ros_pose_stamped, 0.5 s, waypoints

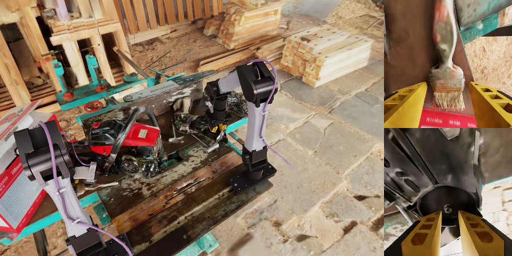R 291 -340 33, 5 -1 -100, -23 -97 0, 24. L 301 314 16, 0 0 -100, -95 31 1, 68. Camera -432 224 837, 65 -38 -66, -51 -86 0
right_pose: {position: {x: 0.2914, y: -0.3401, z: 0.0335}, orientation: {x: 0.993, y: -0.117, z: 0.023, w: 0.004}}
right_gripper: {position: 0.0240}
left_pose: {position: {x: 0.3012, y: 0.3139, z: 0.0159}, orientation: {x: 0.586, y: -0.810, z: -0.003, w: 0.000}}
left_gripper: {position: 0.0677}

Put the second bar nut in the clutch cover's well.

right_pose: {position: {x: 0.3101, y: -0.3438, z: 0.0870}, orientation: {x: 0.981, y: -0.191, z: 0.036, w: 0.000}}
right_gripper: {position: 0.0233}
left_pose: {position: {x: 0.2839, y: 0.3040, z: 0.1063}, orientation: {x: 0.636, y: -0.771, z: 0.026, w: 0.021}}
left_gripper: {position: 0.0678}
